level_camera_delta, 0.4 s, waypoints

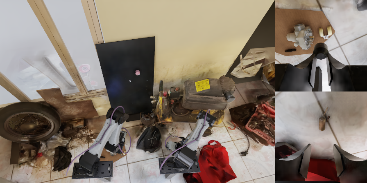R 304 1361 302, -18 98 4, 26 0 97, 51. L -175 1312 323, 10 95 30, 95 0 -32, 22. Camera 1443, -2 84 54, 100 2 0

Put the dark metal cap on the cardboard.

R500500500500500500499 L348498543502443501478
